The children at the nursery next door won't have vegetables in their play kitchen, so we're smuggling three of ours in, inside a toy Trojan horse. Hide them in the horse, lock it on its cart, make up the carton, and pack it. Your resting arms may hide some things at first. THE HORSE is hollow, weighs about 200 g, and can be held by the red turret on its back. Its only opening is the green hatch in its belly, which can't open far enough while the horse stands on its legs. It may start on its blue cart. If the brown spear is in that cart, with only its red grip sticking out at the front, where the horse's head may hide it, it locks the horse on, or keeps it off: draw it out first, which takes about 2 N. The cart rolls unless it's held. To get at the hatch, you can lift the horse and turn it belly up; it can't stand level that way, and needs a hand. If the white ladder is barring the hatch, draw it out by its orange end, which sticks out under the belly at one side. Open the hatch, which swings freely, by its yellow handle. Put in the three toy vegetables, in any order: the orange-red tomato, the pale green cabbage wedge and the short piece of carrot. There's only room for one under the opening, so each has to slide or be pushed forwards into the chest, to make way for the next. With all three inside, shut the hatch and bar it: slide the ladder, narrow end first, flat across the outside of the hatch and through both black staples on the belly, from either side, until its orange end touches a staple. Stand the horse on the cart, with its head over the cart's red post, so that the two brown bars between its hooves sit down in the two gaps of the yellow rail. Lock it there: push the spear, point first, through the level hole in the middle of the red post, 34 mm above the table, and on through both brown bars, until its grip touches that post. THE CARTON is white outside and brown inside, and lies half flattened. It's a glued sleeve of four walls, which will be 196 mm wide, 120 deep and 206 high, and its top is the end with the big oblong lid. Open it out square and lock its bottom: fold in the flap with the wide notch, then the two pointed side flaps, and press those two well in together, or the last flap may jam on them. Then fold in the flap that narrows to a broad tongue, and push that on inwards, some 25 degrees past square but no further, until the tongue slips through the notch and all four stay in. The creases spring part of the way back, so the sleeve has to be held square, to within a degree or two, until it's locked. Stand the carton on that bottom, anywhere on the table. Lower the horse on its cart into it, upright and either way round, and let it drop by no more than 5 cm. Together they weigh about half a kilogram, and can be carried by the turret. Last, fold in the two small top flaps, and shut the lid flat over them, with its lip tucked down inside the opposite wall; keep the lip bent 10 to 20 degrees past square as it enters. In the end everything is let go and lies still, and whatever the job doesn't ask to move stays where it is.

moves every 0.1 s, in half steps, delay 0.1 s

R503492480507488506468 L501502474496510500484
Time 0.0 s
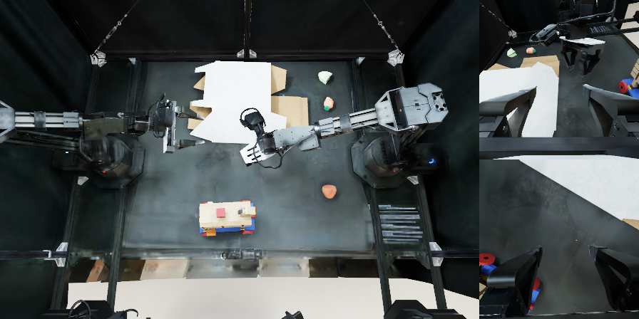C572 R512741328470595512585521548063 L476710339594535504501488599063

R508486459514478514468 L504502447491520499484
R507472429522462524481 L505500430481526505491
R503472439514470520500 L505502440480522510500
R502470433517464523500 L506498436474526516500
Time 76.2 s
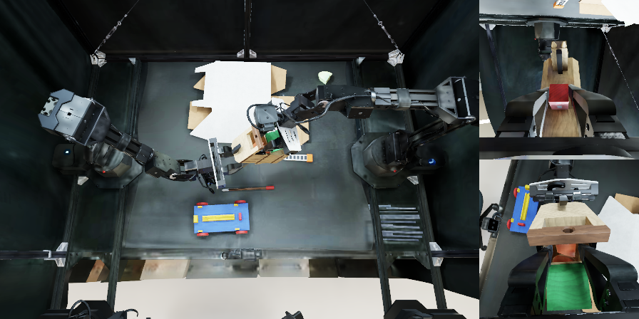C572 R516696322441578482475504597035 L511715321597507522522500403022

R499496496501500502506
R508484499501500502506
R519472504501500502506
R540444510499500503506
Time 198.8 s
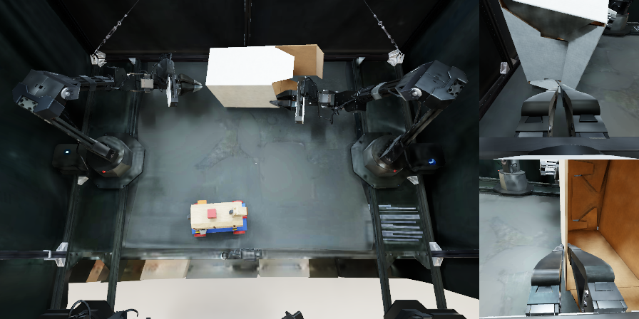C572 R527725373406528519513476596003 L470726388593533514485500599000

R499456492523524453498 L498504494
R495444491516520451498 L498504494
R494440489509518450498 L498504494
R494442489504518447498 L497480493510498498500
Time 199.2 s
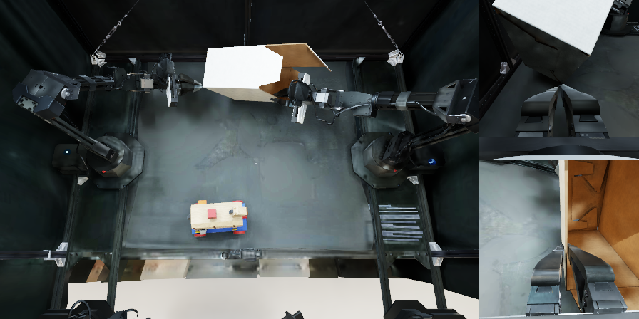C572 R528717372419550533515464592003 L470726388593533514485500599000

R492446486497518448498 L499458492519496495500
R491454476486514447498 L501442491535484497500
R491460471478512448498 L504440488546472502500
R491476465472508449498 L505428485547464506500
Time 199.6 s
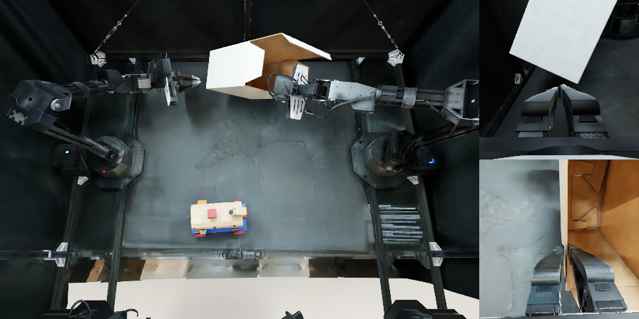C572 R527709369443574536512465593003 L470716389592526530475479595000

R490482461469506452498 L504422488539460507500
R488490473480502469498 L498450490519472506500
R488492473480500469498 L498442490498478511500
R490494467474498461498 L497418499490476519500
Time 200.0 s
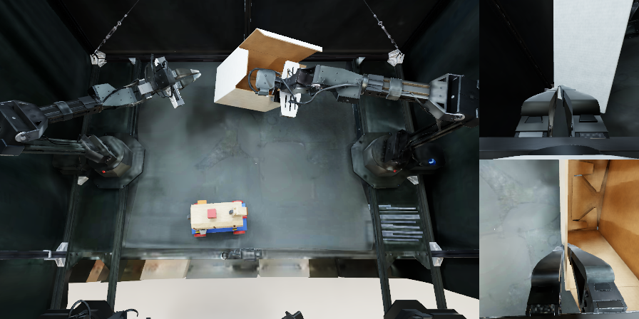C572 R527707363464590525509477597003 L470704388583523551460462583000

R488496462468494456498 L501406504487482522500
R491498471478494470498 L508426488482498520500
R493500475478494470498 L510422488473506525500
R489504466480490469498 L524428474459522516500
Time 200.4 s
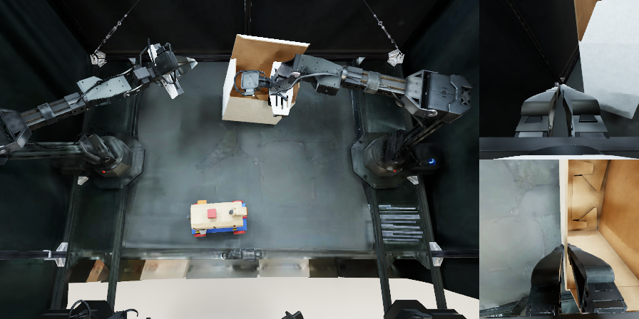C572 R526707357488599507502493600003 L470688387575542552462463585000

R490506474485492478498 L525448471465522503500
R489512466488490479498 L531462469460526496500
R492516473492492486498 L542478463461534493500
R495524481495492491498 L546488459460542491500
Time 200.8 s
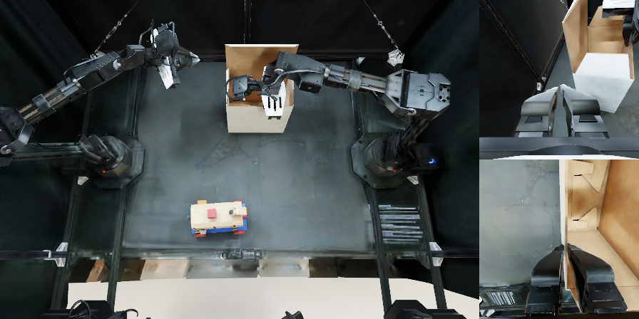C572 R526709353499600500499500600003 L474682382581550531476481595000

R495522491 L547496461468538489500
R497522499 L545496461477534490500
R499522498 L537498467487524494500
R499518498 L529496474494514496500
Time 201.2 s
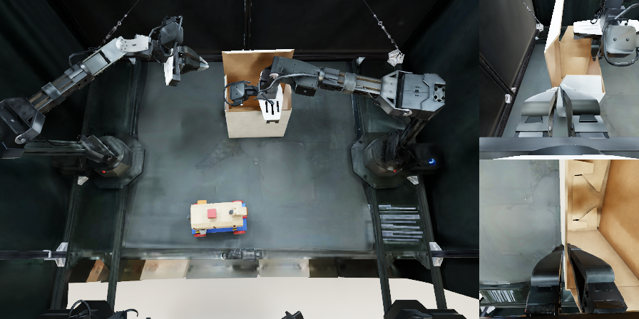C572 R525711352499600500497500600003 L481682376587548507494497600000

R503514497 L520498484497508499500
R503512497 L515498488500506500500
R504512499 L509500495
R503512497 L507500495
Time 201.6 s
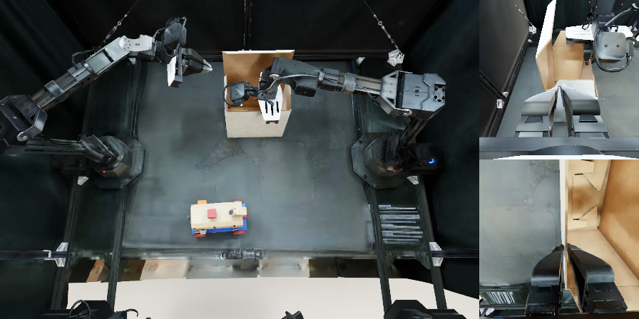C572 R524711352498600500497500600003 L483681374588547504496498600000

R503512497 L507498495
R503512497 L507500495
R504512499 L507498497
R504510499 L507500495
R504510499 L507500495
R503510497 L507500495
R503512497 L507500495
R504510499 L507500495
R504512499 L507500495
R504510499 L507500495
R503510497 L507500495
R503512497 L504502494
R504512499 L502502495
R504512499
R503512497
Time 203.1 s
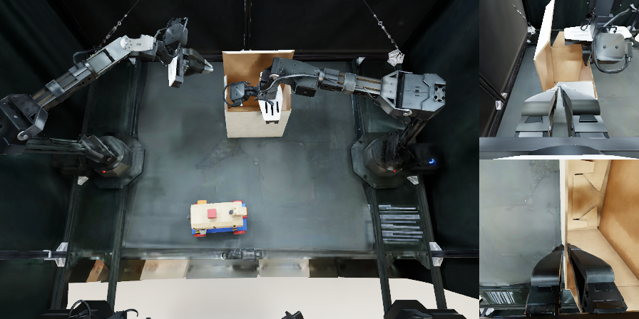C572 R524711352498600500497500600003 L483682374588548503497498600000

R503512497
R503510497
R503510497
R502512499
R503512497
R504512499
R504510499 L522502502500502500500
R503510497 L542506503
R504510499 L567504513500504500500
R504512499 L581502521
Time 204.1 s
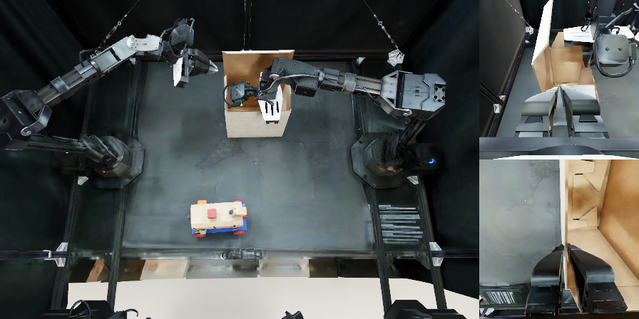C572 R524711352498600500497500600003 L492683375588548501500498600000

R504510499 L554504546
R504512499 L527502565
R503512497 L504504580
R504510499 L492506586
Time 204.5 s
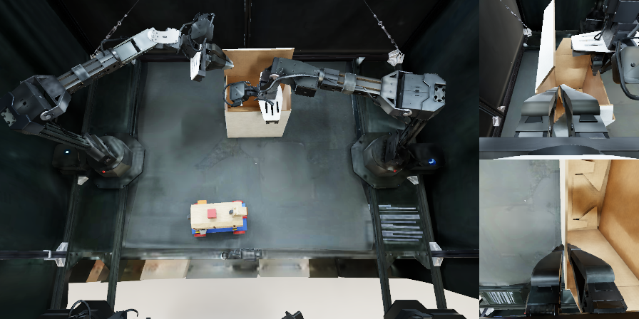C572 R524711352498600500497500600003 L498685383587549500502498600000

R503512497 L491516583
R504512499 L491522578
R503510497 L492530569
R503510497 L492532563
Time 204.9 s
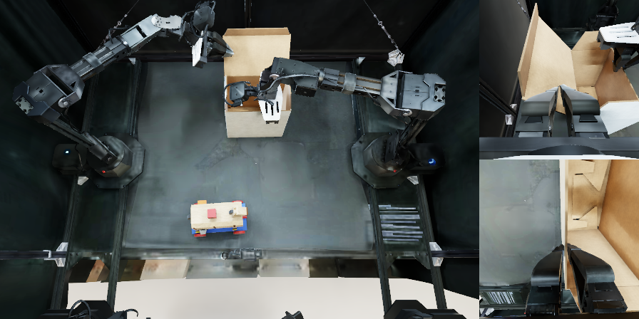C572 R524711352498600500497500600003 L497690395587549500502498600000

R503512497 L493530550
R503512497 L491526540
R504510499 L490518530
R504512499 L490510523
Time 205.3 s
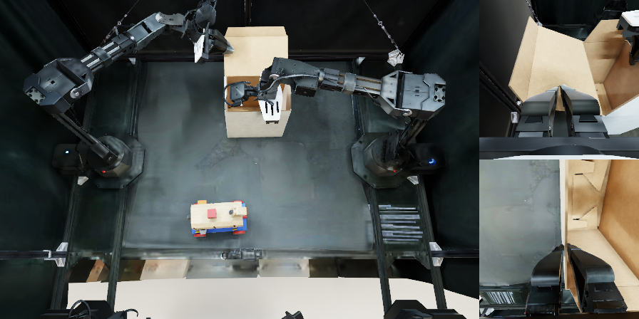C572 R524711352498600500497500600003 L498696401587549500502498600000

R503510497 L491504516
R503512497 L492500512
R504512499 L490478491501498502500
R504510499 L488460473500498506500
